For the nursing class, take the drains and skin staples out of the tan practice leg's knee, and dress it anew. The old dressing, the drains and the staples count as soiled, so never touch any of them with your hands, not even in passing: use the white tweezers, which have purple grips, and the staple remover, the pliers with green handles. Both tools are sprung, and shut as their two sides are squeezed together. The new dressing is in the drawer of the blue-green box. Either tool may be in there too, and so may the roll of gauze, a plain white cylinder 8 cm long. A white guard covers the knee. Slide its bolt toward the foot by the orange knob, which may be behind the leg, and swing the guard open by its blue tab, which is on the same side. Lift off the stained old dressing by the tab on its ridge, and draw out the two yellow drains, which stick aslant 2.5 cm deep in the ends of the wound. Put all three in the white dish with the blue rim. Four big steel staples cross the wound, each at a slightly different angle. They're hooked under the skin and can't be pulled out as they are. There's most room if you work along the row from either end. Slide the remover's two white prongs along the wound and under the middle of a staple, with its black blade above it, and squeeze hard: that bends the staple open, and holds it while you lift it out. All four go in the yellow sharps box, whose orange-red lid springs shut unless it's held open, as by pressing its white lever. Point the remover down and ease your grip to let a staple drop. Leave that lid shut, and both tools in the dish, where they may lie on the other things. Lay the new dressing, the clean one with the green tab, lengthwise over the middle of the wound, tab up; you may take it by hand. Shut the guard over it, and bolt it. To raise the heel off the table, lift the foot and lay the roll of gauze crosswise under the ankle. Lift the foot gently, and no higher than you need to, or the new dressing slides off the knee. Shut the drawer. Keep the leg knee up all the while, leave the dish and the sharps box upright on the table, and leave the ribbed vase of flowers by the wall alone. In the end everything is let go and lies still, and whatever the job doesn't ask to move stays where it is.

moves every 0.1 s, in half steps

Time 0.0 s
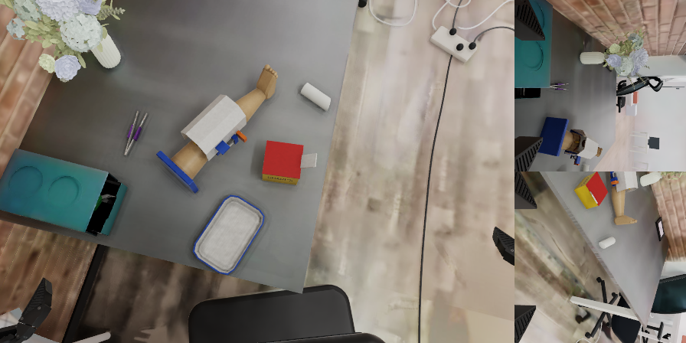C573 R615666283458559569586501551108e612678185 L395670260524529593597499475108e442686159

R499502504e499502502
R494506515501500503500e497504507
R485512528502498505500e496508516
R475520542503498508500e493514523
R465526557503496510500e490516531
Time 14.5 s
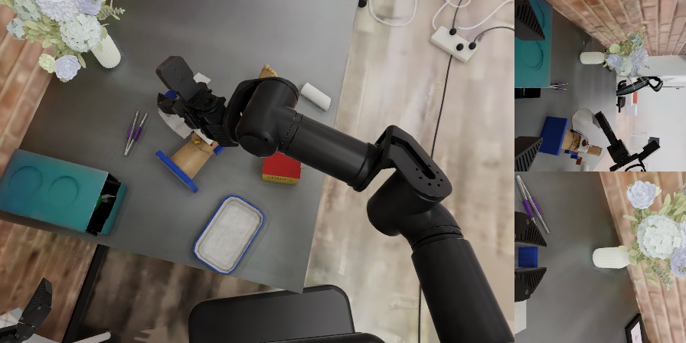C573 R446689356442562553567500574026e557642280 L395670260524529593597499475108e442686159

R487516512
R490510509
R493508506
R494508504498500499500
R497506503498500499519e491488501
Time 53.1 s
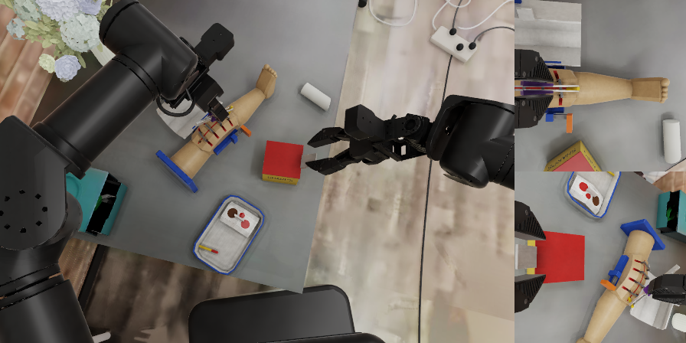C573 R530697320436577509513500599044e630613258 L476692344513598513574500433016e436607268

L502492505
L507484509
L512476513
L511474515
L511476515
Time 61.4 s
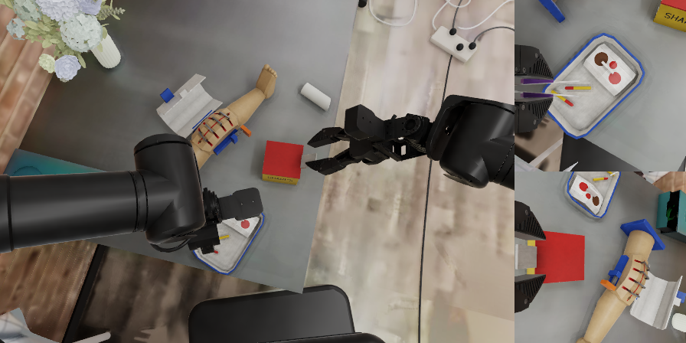C573 R530697320436577509513500599044e630613258 L472701273492600499522501403023e420585252

L506520502508492479500e440532477
L509526499509488471500e418548462
L513526494511484466500e406562449
L520522493513480460500e401574434
L528516489514476458500e405582418
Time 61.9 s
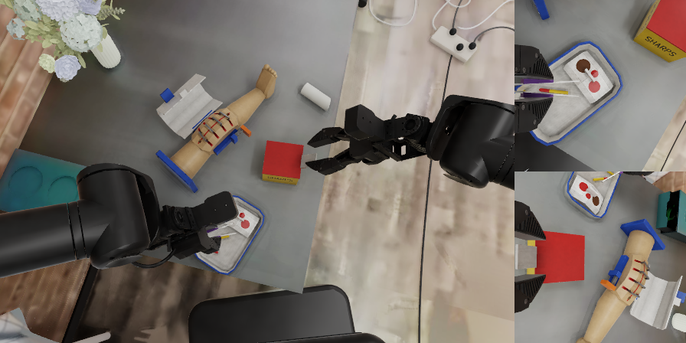C573 R530697320436577509513500599044e630613258 L475705275519598512534505406023e399598241

L530504488516474459500e417584410
L531492491518472460500e431582402
L528484494516472463500e448574402
L523480496512476468500e464562415
L516480498509480476500e477548431
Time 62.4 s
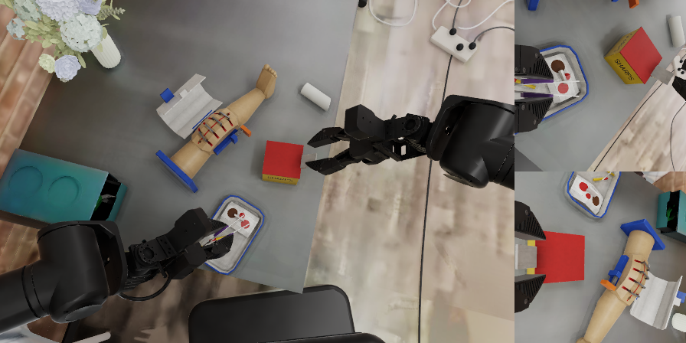C573 R530697320436577509513500599044e630613258 L482701275545582536559503419023e383617217

L508488497506488485500e489528457
L504498495502496494500e496512483
hold
hold
hold
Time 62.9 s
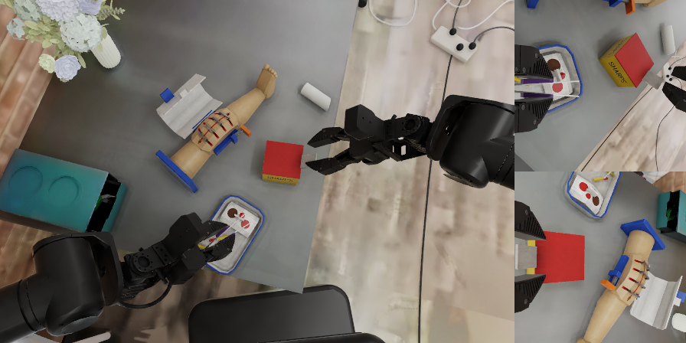C573 R530697320436577509513500599044e630613258 L483700275547579539562502421023e382621212

hold
L500512500
L500524500
L501532498
L499534497
L499526497
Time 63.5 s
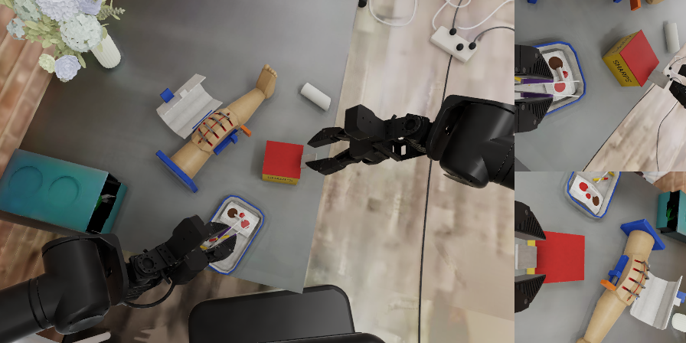C573 R530697320436577509513500599044e630613258 L484706275547579539561502421023e382622214

L498526499
L499530502
L498534499
L497534497
L497526497
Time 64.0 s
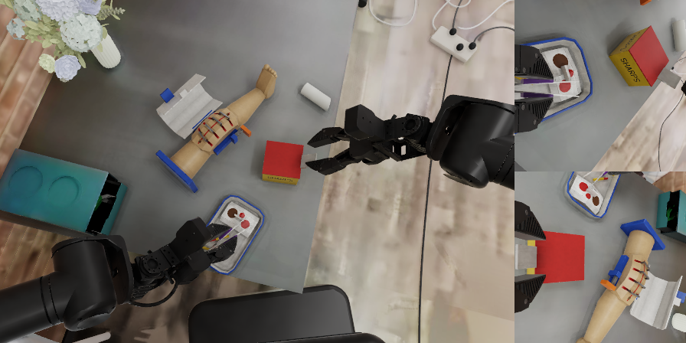C573 R530697320436577509513500599044e630613258 L484711275547579539561502421023e383623216

L498526499
L500526500
L496522499
L496516499
L498514499
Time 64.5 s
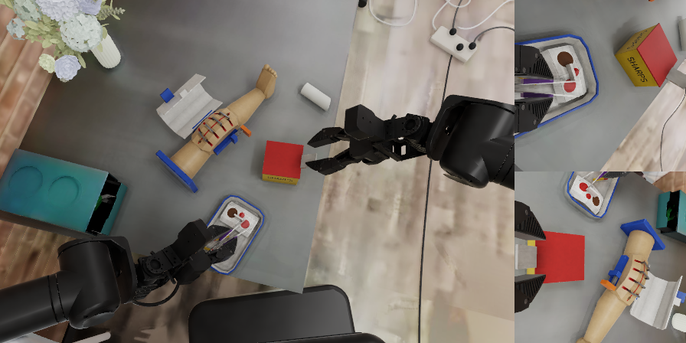C573 R530697320436577509513500599044e630613258 L484716275547579539562502421023e383624218

L500510500499498502513
L498506499499498502513
L500502500498500499510
hold
hold
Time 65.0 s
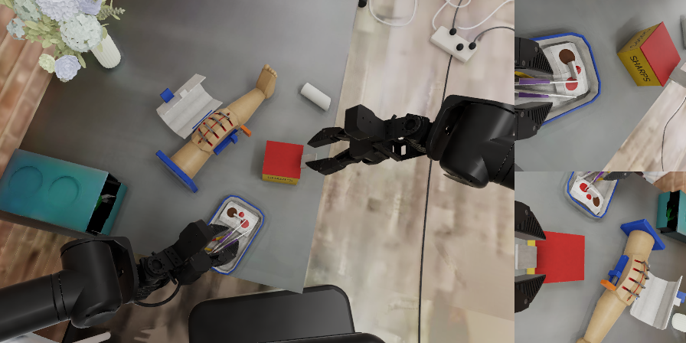C573 R530697320436577509513500599044e630613258 L484717274547580539562502422035e384624219

hold
hold
L500496500
L500492500
L500482500
L500472500
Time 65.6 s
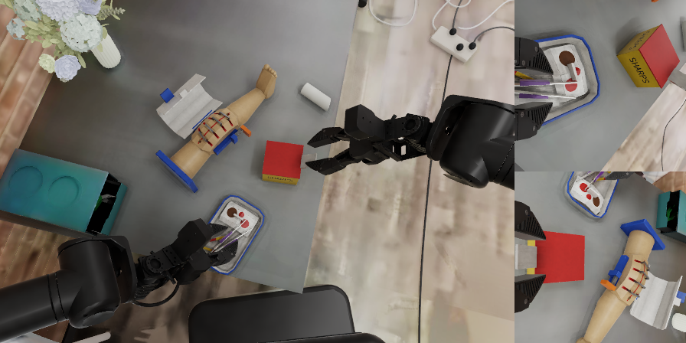C573 R530697320436577509513500599044e630613258 L483715275547580538562501422035e383623218

L502466501
L502472501
L502474501
L502472501
L502472501
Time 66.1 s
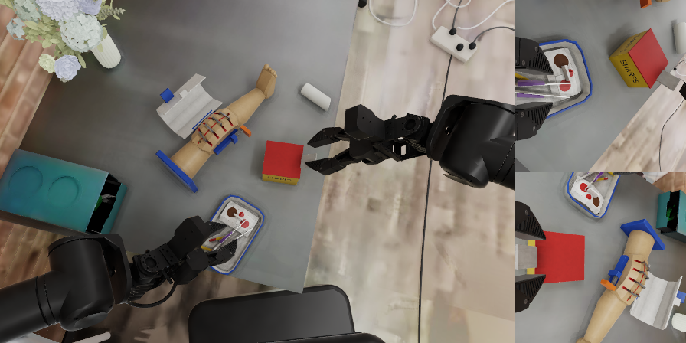C573 R530697320436577509513500599044e630613258 L483709275547580538562501422035e382622215

L502484501
L502494501
L501500498
hold
L487506506499496504500e501496503
L448522525495486513500e502486507
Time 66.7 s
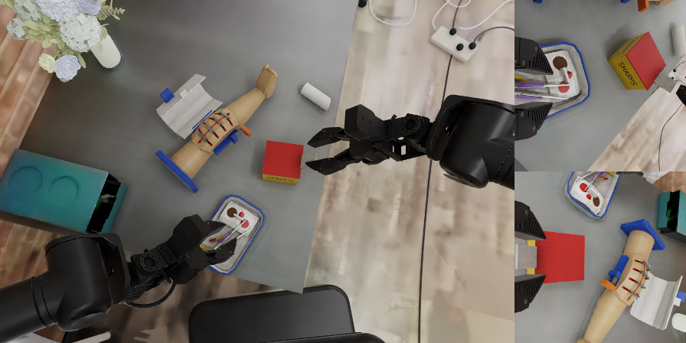C573 R530697320436577509513500599044e630613258 L481708276544581539564501423035e382620215

L391538548490472526500e504472512
L342542563484458535500e506460513
L308530565484450541500e507450509
L288508555486446542500e507442503
L289486540485448539500e508442495
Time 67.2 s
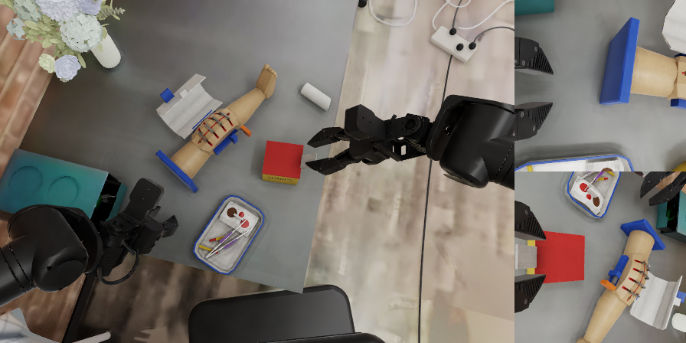C573 R530697320436577509513500599044e630613258 L439715288502594535587516453035e384610217

L309470527487452534500e507448492
L352462516492460525500e506456490
L408472505496476516500e504472489
L459488501500490506500e502488494
L487498499
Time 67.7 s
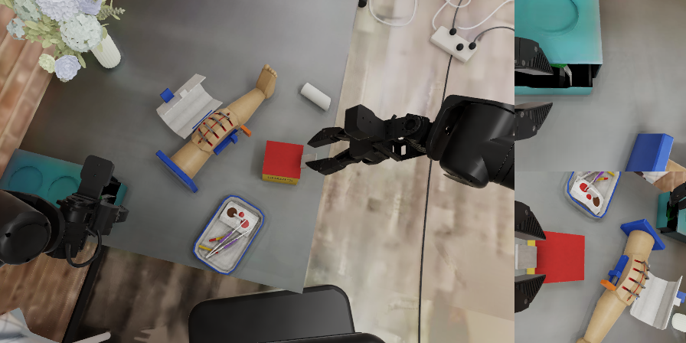C573 R530697320436577509513500599044e630613258 L413709290480594527593527474035e385602215

hold
hold
hold
L496512500499500502482
L493522502499498502482
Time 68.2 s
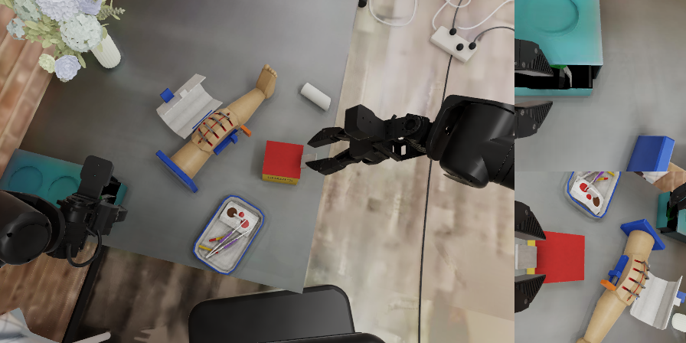C573 R530697320436577509513500599044e630613258 L412710291480594528593528474032e385602216

L492528499500498500486e492534499
L491524501500500500495e489540496
L494522500
L497522503
L500524500
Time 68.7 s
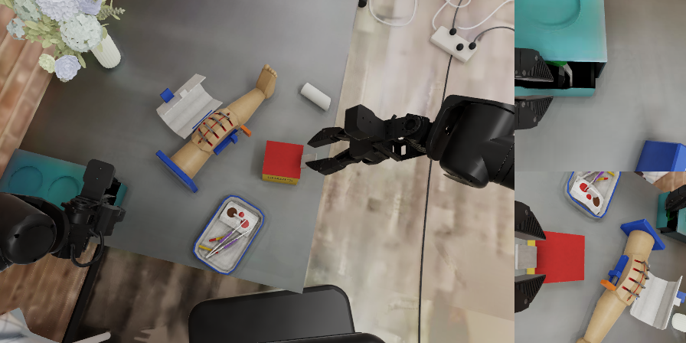C573 R530697320436577509513500599044e630613258 L411717291479594527593528475018e384608216

L498524499e499520504
L498522499e497520503
L498516499
L499510502
L502504501
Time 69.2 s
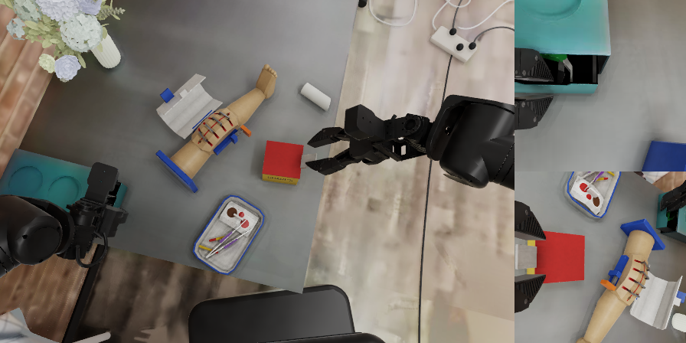C573 R530697320436577509513500599044e630613258 L411720291480594527593527475018e384610217

L507502498
L511500498
L517500496
L524500494
L528500494
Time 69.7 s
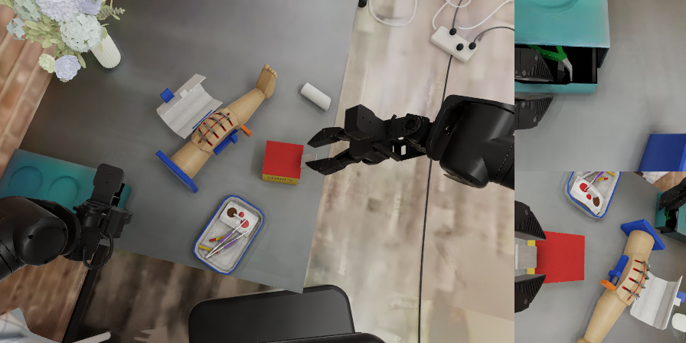C573 R530697320436577509513500599044e630613258 L414721290479594527593528475018e384610219

L531500493
L531500491
L533500491
L533500491
L524500494
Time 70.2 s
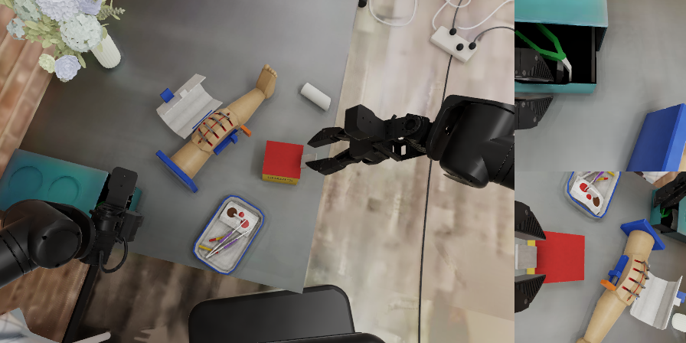C573 R530697320436577509513500599044e630613258 L421720288479594527593528475018e385609221

L524502492
L529502492
L533500491
L531500491
L531500491
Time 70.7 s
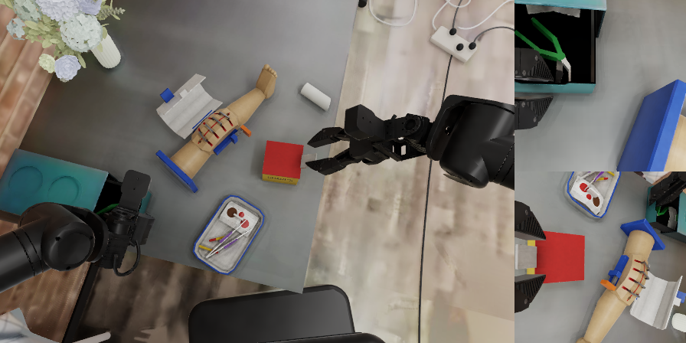C573 R530697320436577509513500599044e630613258 L428720287479594527593528475018e387608225

L531502491
L524502492
L524500492
L529500492
L531500491
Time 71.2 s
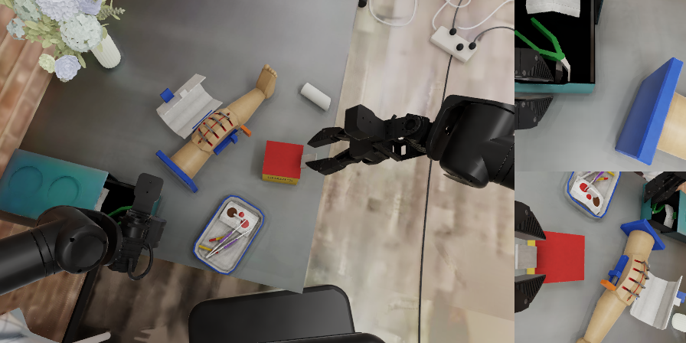C573 R530697320436577509513500599044e630613258 L434720285479594527593528475018e389608229

L531500491
L532500489
L534502490
L524502492
L524500492
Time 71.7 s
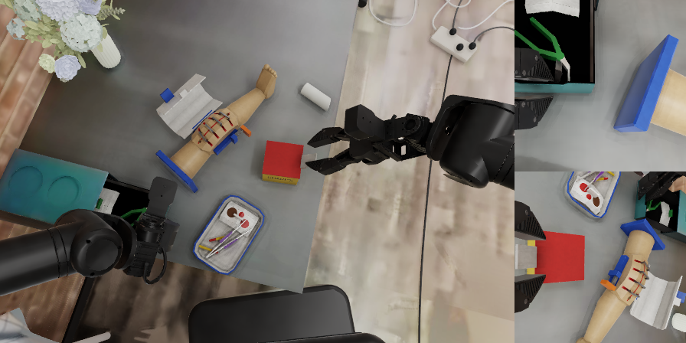C573 R530697320436577509513500599044e630613258 L441720284479594527593528475018e391608233

L527500491
L531500491
L531500491
L532500489
L534502490
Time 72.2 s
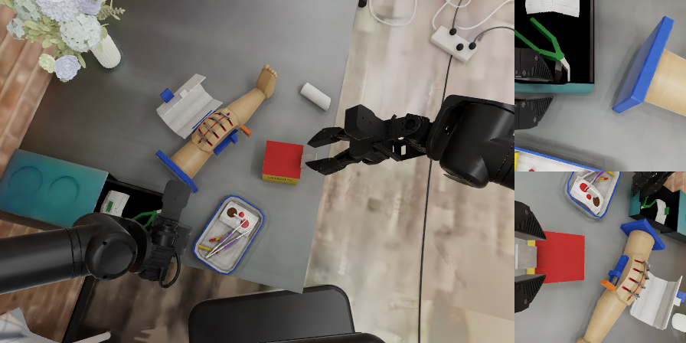C573 R530697320436577509513500599044e630613258 L448720282479594527593528475018e394608238

L524502492
L520500493
L520500493
L510492495
L498484499
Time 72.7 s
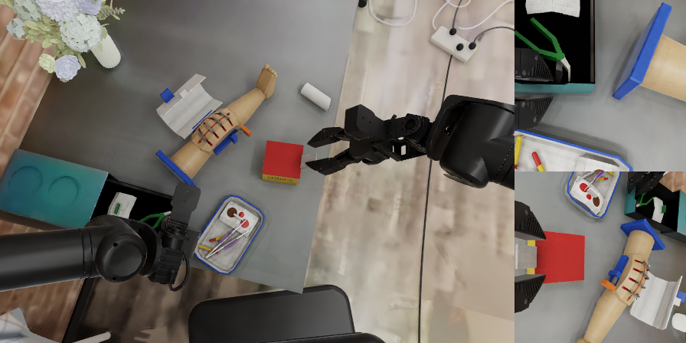C573 R530697320436577509513500599044e630613258 L452720281479594527593528475018e396608241

L495474502500500500528
L499470502500500500528
L501468503500500500521
L501468503503500499508
L499468502
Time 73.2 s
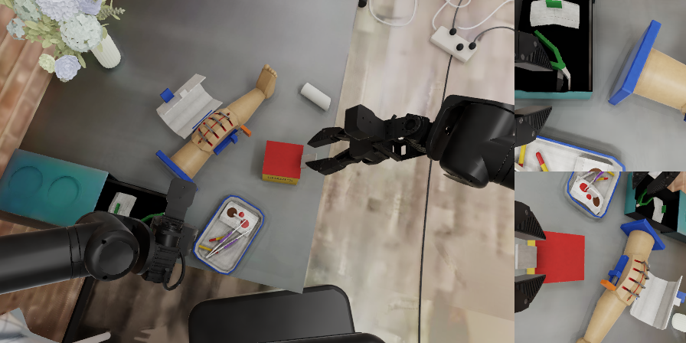C573 R530697320436577509513500599044e630613258 L451713281479594527593528475045e394604237

L501476498
L497476503
L493474502
L490470505
L490470505
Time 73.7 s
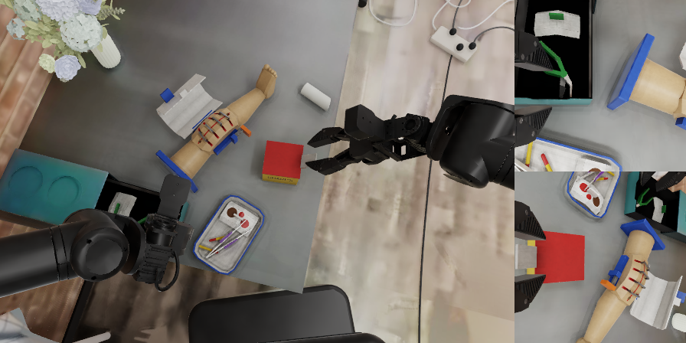C573 R530697320436577509513500599044e630613258 L450707281480594527593527475045e393602233

L490470505
L492476503
L495488502
L497496501
hold
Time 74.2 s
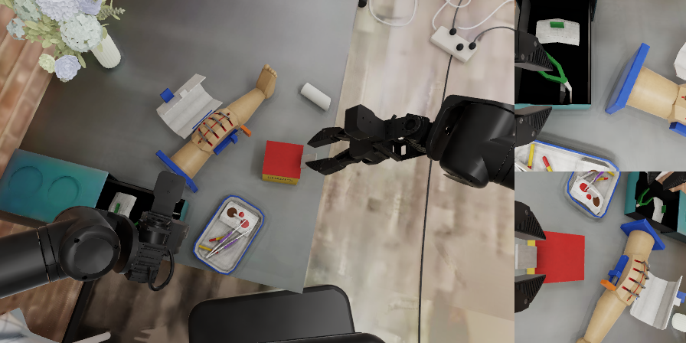C573 R530697320436577509513500599044e630613258 L448703281480594527593527475045e392600230

hold
L489504500492512499500
L480510503486524499500
L479506509491516501500
L480508507489516500500
L478512502484524498500
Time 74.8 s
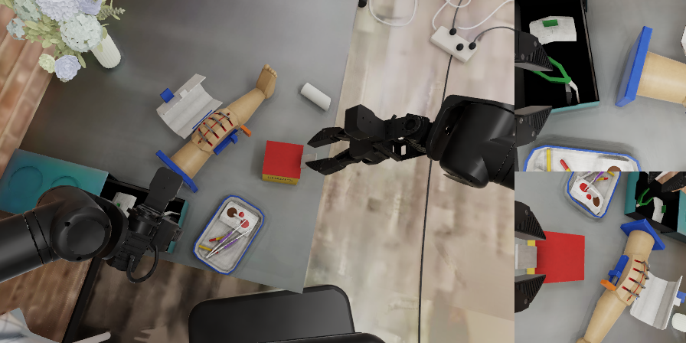C573 R530697320436577509513500599044e630613258 L445706281485597519587522456045e392599231

L480506507491516501500
L483506506492514499500
L484510502488520498500
L480508507489516500500
L486508503489516500500
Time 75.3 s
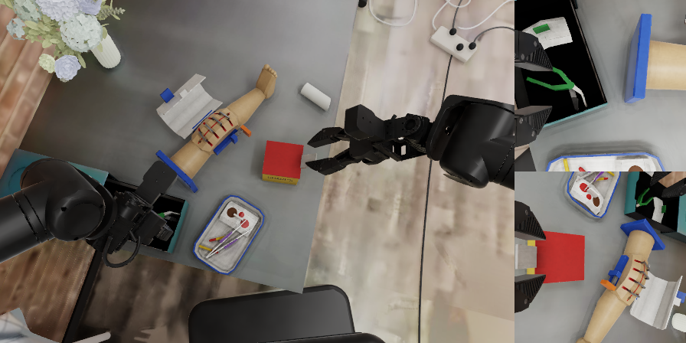C573 R530697320436577509513500599044e630613258 L440708282489599512579516441045e393599232

L486508503490516498500
L486508503490514498500
L489508502492512499500
L490506503492512499500
L491506501494512500500
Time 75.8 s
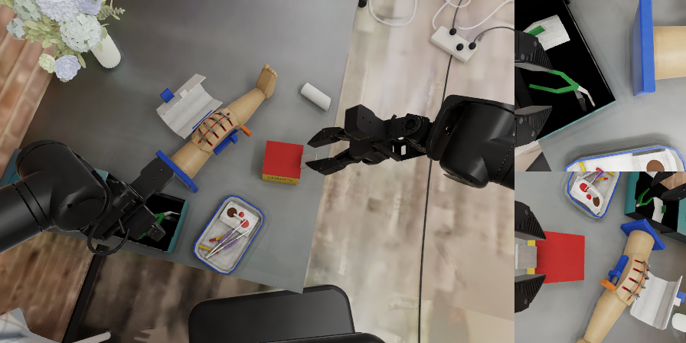C573 R530697320436577509513500599044e630613258 L437709282491599506571510431045e394599235

L492504503494510500500
L494506500494510500500
L492504503496508500500
L494504500494508500500
L496504500496506499500
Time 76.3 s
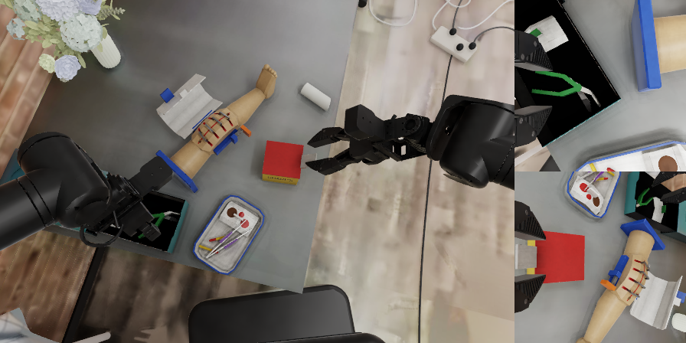C573 R530697320436577509513500599044e630613258 L435710282492600501566507425045e395600236

L496504500496506499500
L496504500496506500500
L494504500496508500500
L493504502496508500500
L494506500494508498500
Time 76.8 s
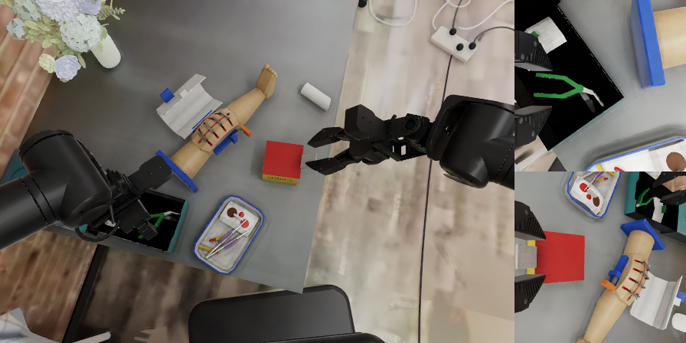C573 R530697320436577509513500599044e630613258 L433711283492600499561504421045e396600237

L494506498494508500500
L493506497494506500500
L494506500496506500500
L496504500
hold
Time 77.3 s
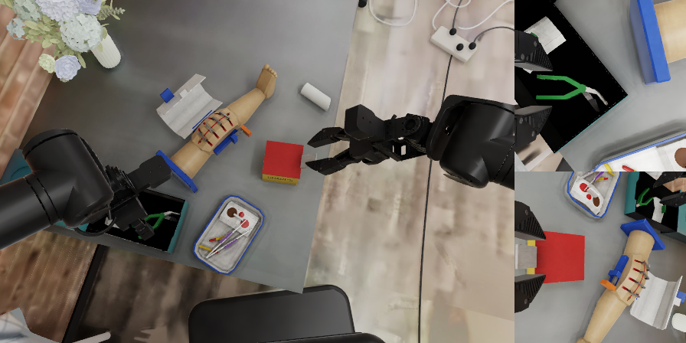C573 R530697320436577509513500599044e630613258 L432712283492600495557501418045e396600238

hold
hold
L498514499
L498526499
L496532499498502499500
L498532499
